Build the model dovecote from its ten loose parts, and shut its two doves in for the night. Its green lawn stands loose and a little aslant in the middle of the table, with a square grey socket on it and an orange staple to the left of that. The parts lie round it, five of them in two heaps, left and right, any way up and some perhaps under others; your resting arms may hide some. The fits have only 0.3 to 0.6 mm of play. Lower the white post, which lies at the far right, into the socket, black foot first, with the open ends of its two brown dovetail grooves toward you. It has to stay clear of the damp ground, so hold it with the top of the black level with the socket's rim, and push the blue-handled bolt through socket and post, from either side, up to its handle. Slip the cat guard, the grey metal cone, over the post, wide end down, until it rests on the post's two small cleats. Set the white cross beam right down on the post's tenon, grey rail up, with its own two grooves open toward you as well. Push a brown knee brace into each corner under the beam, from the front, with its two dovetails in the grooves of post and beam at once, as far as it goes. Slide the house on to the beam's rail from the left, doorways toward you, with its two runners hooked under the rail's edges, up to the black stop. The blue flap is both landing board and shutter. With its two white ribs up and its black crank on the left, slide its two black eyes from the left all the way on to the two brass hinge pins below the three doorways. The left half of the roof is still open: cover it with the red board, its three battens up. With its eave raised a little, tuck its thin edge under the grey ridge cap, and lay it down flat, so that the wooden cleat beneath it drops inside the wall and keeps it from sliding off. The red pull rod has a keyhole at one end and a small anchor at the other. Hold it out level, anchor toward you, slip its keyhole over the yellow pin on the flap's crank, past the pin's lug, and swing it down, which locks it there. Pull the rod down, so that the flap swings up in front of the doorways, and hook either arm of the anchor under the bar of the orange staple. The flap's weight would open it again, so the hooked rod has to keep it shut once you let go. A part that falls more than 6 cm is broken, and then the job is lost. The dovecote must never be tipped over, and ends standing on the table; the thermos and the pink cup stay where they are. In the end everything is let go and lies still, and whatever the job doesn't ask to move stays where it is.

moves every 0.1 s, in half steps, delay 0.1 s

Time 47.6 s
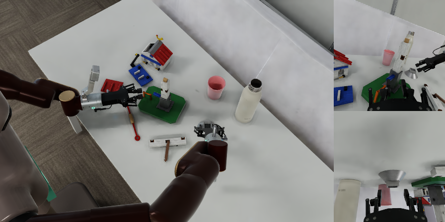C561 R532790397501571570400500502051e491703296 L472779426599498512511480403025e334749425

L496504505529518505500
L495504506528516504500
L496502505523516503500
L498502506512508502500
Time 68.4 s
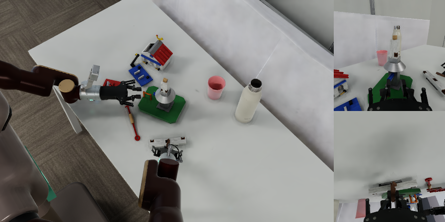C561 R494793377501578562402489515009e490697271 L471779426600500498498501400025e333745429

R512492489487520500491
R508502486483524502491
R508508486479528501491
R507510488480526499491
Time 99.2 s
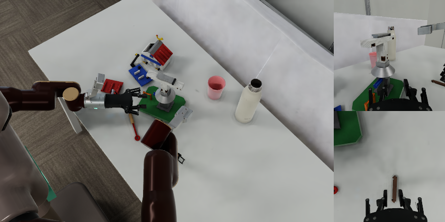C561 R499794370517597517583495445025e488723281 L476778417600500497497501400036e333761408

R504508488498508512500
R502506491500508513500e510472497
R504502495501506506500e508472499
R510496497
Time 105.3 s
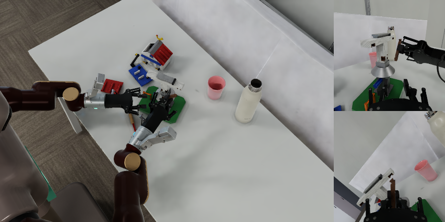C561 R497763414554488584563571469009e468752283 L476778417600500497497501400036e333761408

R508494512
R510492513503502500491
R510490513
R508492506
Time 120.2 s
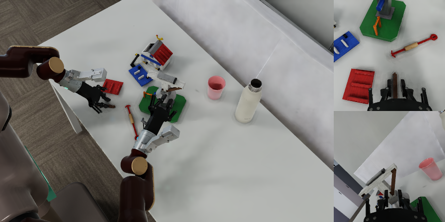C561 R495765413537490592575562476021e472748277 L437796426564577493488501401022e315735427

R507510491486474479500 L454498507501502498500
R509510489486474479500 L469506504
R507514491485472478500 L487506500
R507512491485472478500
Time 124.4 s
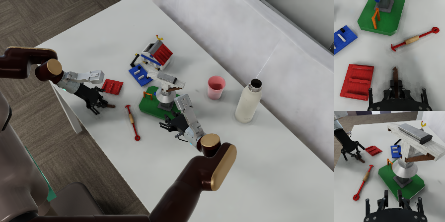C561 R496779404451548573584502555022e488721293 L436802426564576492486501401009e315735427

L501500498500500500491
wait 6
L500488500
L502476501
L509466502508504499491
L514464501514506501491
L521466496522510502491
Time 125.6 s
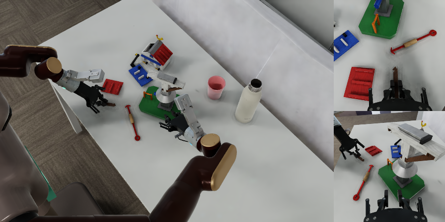C561 R496779404451548573584502555022e488721293 L437796426563578494484506401009e317735428

L529468495526514503491
L535470492529516502491
L537470491532518502491
L537474489533518503491
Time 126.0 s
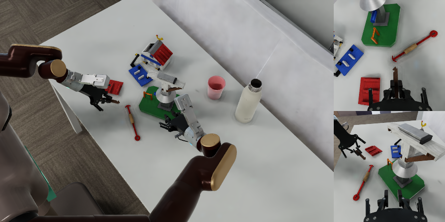C561 R496779404451548573584502555022e488721293 L443791426561579505473527407009e324737431

L539474490533518503491
L539474490532520505491
L537472491533520503491
L537472491533518503491
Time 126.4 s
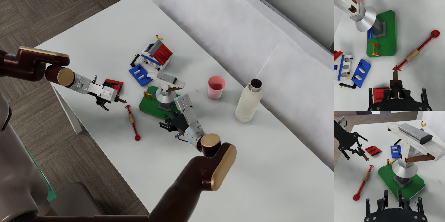C561 R496779404451548573584502555022e488721293 L450786425560578518461548421009e335737435

L537476489532518505491
L539474490533518503491
L536476493535518505491
L535478495533518506491
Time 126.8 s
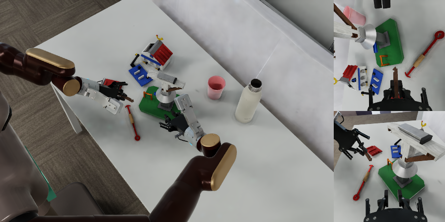C561 R496779404451548573584502555022e488721293 L458780423561574529450564441009e346734439

L535476497533518506491
L535476497535516505491e547524486
L535480492533514506491
L534484489533516506491
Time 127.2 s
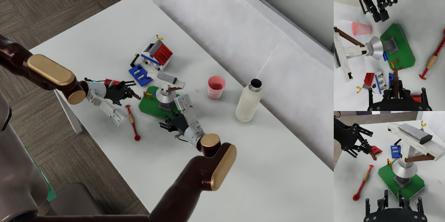C561 R496779404451548573584502555022e488721293 L465775422563568539442574466009e357731440

L535478495533518506491
L534478499533518506491
L537476499535518505491e547476502
L535478497535516505491e544482496
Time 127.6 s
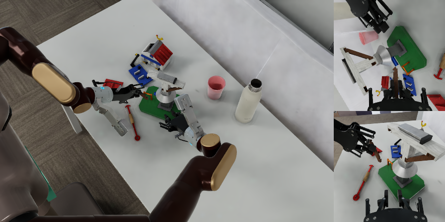C561 R496779404451548573584502555022e488721293 L473770421567558547437577493009e368726441

L534482496533516506491
L534480499533516506491
L533478503532514505491
L527486508523510503491e515494497
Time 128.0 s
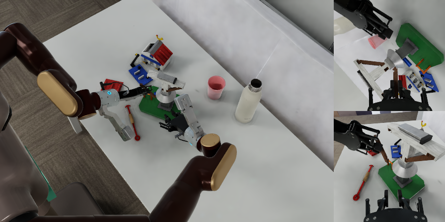C561 R496779404451548573584502555022e488721293 L480765420570549551435574519010e375722440

L518492512513506503491e502506497
L511500512508504503491
L507498508
L507498511
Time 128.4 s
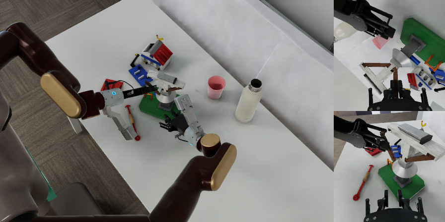C561 R496779404451548573584502555022e488721293 L483764421572546552435571527010e377721440

L507498513503500500491
L506500518
L504502514
L500502510
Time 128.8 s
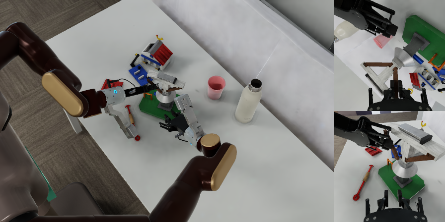C561 R496779404451548573584502555022e488721293 L485763423573545552436571528010e377721440

L498502506e494510498
L498502506e494510498
L496504505
L496504505
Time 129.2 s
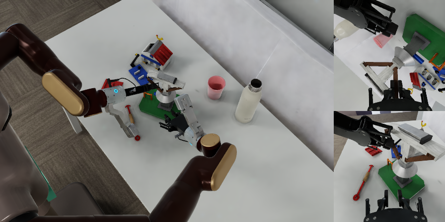C561 R496779404451548573584502555022e488721293 L484763423572545552436571528010e376722440

L499502504
hold
hold
hold
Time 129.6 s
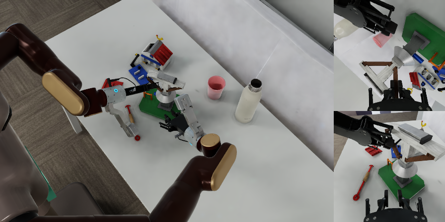C561 R496779404451548573584502555022e488721293 L484764424572545552435571528010e376722440

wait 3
L500502503
L502504504498498503491
L502502504
L503498502
L504498501
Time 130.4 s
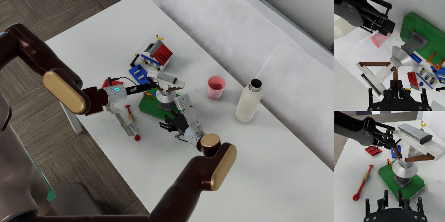C561 R496779404451548573584502555022e488721293 L484765425571547553434570526010e376723440

L504498501
L503498502
L503498502
L505496504
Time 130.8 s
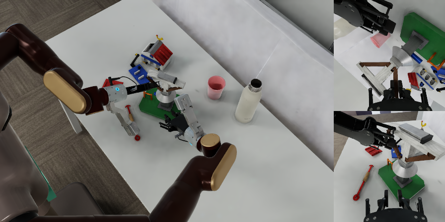C561 R496779404451548573584502555022e488721293 L485765425571547552434570526010e376723440

L503496505
L504498508
L504498511
L500500500
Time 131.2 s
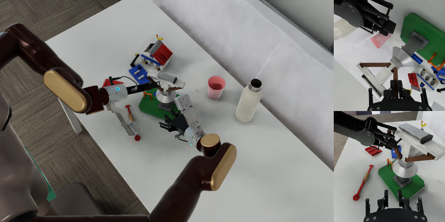C561 R496779404451548573584502555022e488721293 L485765425571548552434570527010e376723440

L500500500500500500491
hold
hold
hold
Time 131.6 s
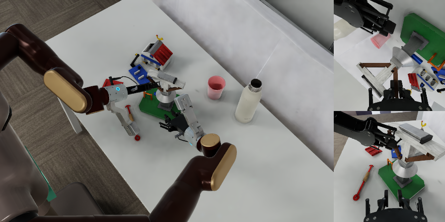C561 R496779404451548573584502555022e488721293 L485765425571548552434570527010e376723440

hold
L500498500
L500498497
L498498496500498497491
L498498496
L499496494
L499496494
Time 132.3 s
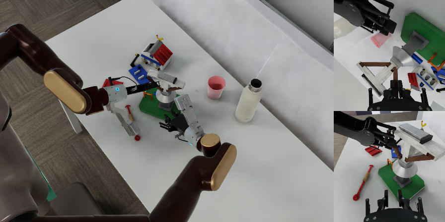C561 R496779404451548573584502555022e488721293 L485765425571547553434571526010e376723440

L499496494
L499498494
L499498494
L501500496
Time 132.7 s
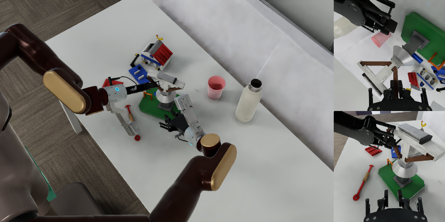C561 R496779404451548573584502555022e488721293 L485764425571547553434571526009e376723440

L501500496
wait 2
L501500496
L499500494
L500500497
L502500501
L503500502
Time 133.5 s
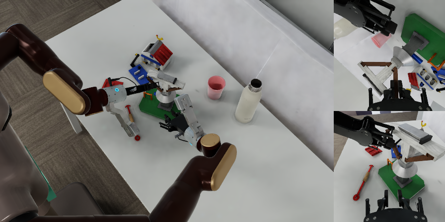C561 R496779404451548573584502555022e488721293 L485764424571547552434571526009e376723440

L503500505
L503500505
L503500505
L502500507
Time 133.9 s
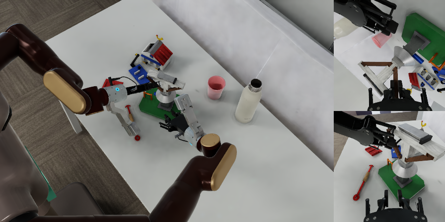C561 R496779404451548573584502555022e488721293 L485764425571547552434571526009e376723440

L502500507
L502500507
L503500510
L503500512
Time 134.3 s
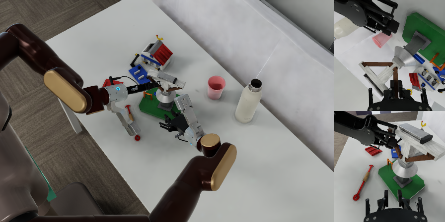C561 R496779404451548573584502555022e488721293 L486764425572547552435571526009e376723440

L502500517
L502500517
L500500500500500500491
hold
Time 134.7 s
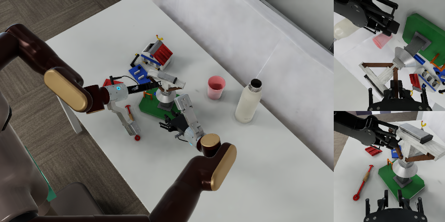C561 R496779404451548573584502555022e488721293 L486764425572547551435571527009e376723440

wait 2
L500500500
L498500499500496500491
L497500498
L497500498
L496502499
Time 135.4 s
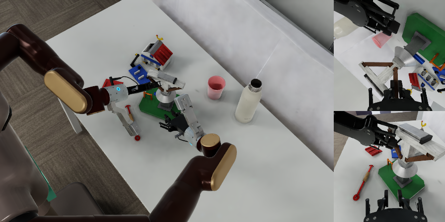C561 R496779404451548573584502555022e488721293 L486764425571547552434571525009e377723439

L493502499
L494502501
hold
hold
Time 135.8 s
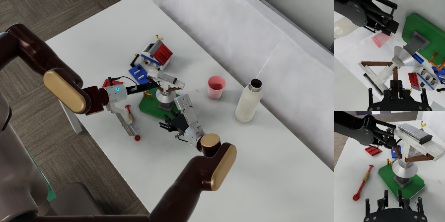C561 R496779404451548573584502555022e488721293 L485764424571547552434571526009e376722440

hold
L497504500503498500491
L497504500
L500504500
L502500504
L502500507
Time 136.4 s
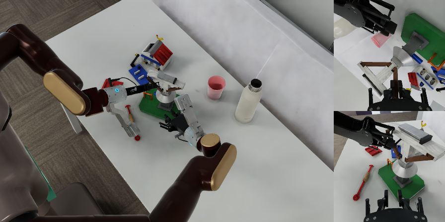C561 R496779404451548573584502555022e488721293 L485764424571546553434571526009e377722439

L501500508
L501500508
L501502508
L501502508
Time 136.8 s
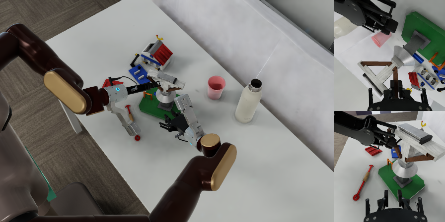C561 R496779404451548573584502555022e488721293 L485764425571546553434571526009e376722440

L501502511
L503500512
L503500512
L501500508
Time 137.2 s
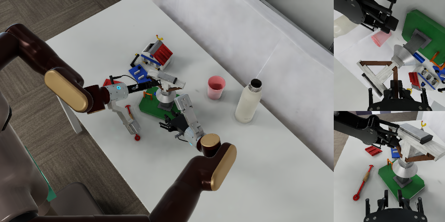C561 R496779404451548573584502555022e488721293 L486764427571546553434571526009e376723440

L499502504
L499502504
L499502504
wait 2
L499500504
L501500506499500502491
L501502506
L500500500
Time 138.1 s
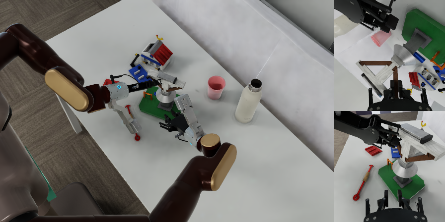C561 R496779404451548573584502555022e488721293 L486764427571547553434571526009e376723440

hold
hold
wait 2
L500500500500500500514
L498500499500500500514
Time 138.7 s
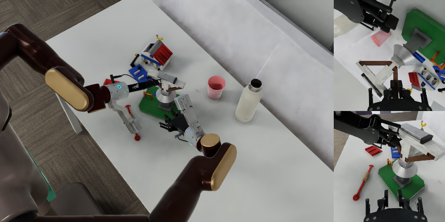C561 R496779404451548573584502555022e488721293 L486764427571547553434571526011e376723440

L497498498500500500511
L498496496
L500496497
L500496497
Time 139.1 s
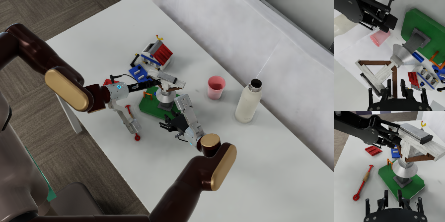C561 R496779404451548573584502555022e488721293 L485764427570547553434570525022e376722440

L500496497
hold
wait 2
L493496489
L486494479
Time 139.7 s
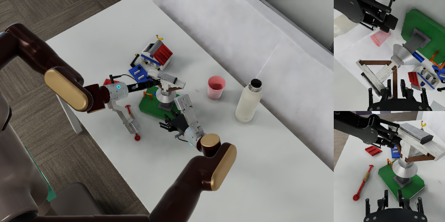C561 R496779404451548573584502555022e488721293 L485764427570547553434571525022e376722440

L480490474500502503500
L474488472499504504500
L468480485500506510513
L460476499502508517513
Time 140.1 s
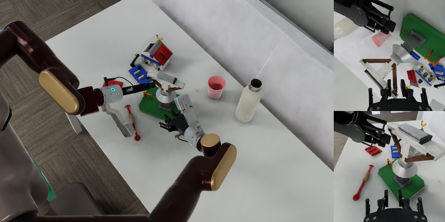C561 R496779404451548573584502555022e488721293 L479761422570550552431568527026e374718442

L458466521503510525508
L457466535502512530500
L468468554504512531500
L475482564505512532500e466434517
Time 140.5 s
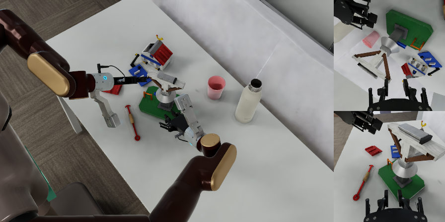C561 R496779404451548573584502555022e488721293 L471756428561564547421550535034e367710445

L490488545504506518500e484442510
L499496553505504517500
L498512560502510527500
L500508561501506521500
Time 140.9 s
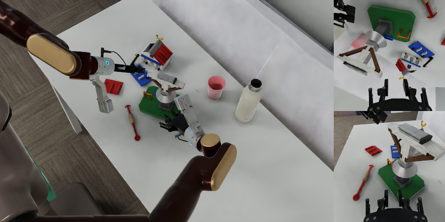C561 R496779404451548573584502555022e488721293 L469757439552573544416535542034e364701447

L507510559502504517500e506470499
L512520563501506521500e517466498
L510518564504506521500
L516522561504506518500
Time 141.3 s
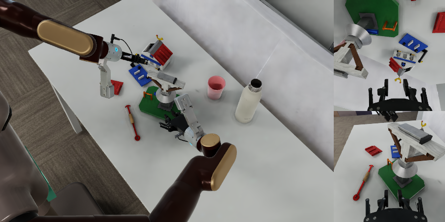C561 R496779404451548573584502555022e488721293 L470759451544579543414522546034e366697446

L520530559502506517500
L523532561502504517500
L523536561499504517500e547490486
L522536553500504516500e546492483
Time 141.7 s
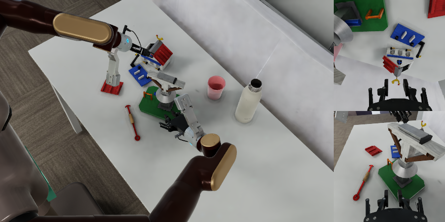C561 R496779404451548573584502555022e488721293 L475766463536584541415512551034e373697445

L519526551503502512500
L515522535501502508500
L510520529499502507500
L509518525499502507500
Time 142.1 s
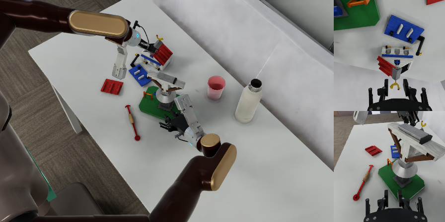C561 R496779404451548573584502555022e488721293 L478770471531585542415505553034e380696442

L509516520501500506500
L506514515501500506500
L504512511
L506510512500502503500
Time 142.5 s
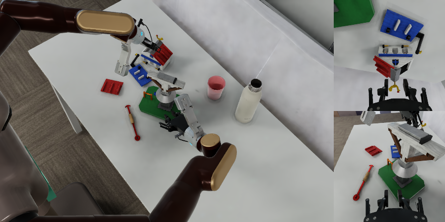C561 R496779404451548573584502555022e488721293 L480772475529586542415502553034e384697440

L505510509
L505512509499502504500
L505510507
L503506502
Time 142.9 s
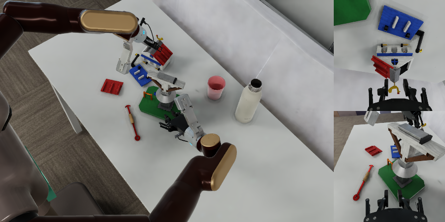C561 R496779404451548573584502555022e488721293 L481773477527587542416500554034e386698439

L500504500
L500504497
L500504497
hold
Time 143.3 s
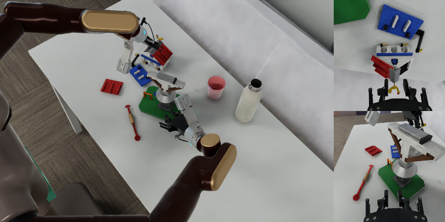C561 R496779404451548573584502555022e488721293 L481774477527587541416500554034e387698439

hold
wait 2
L503510505
L507518508
L502514507
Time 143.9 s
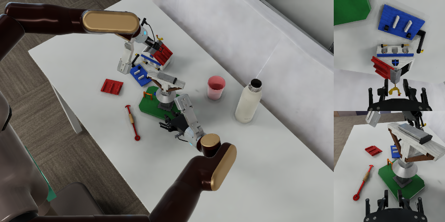C561 R496779404451548573584502555022e488721293 L482776477527587541416500555034e387699438

L502512507
L504512508
L503514505
L503512505502498501500
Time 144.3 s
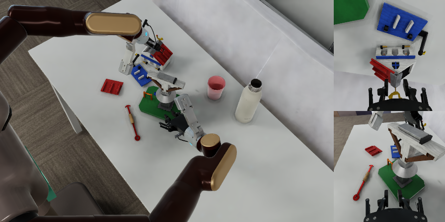C561 R496779404451548573584502555022e488721293 L482778478527587541416500555034e389701437

L502512507
L502512507
L501508506
L500504503
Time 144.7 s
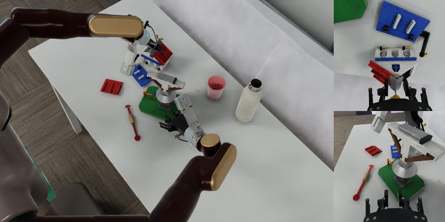C561 R496779404451548573584502555022e488721293 L483780479526587542416500554034e391702437

hold
hold
hold
L502500501500500500465
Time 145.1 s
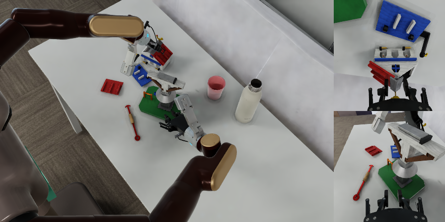C561 R496779404451548573584502555022e488721293 L483780480526587542416500554034e391702436

L502500501500500500465
L499502502500500500474
L497502500500500500474
L498502499500500500474
hold
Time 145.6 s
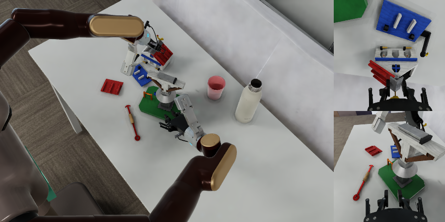C561 R496779404451548573584502555022e488721293 L483780480527587542416500554026e391702436

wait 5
L500488500
L498476499
L499452494
L503430490
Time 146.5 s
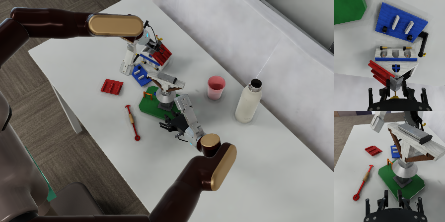C561 R496779404451548573584502555022e488721293 L482777479525587542416499554026e390700437

L505414481501498496490
L504408475
L504398470501498496490
L500392467501496496490
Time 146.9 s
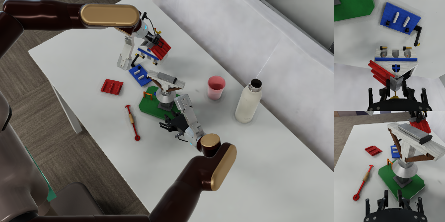C561 R496779404451548573584502555022e488721293 L481761474525587542415499552026e387693438

L501392463
L501394460500498497490
L499394450500496497490e496432486
L499392443501494496490e495424481
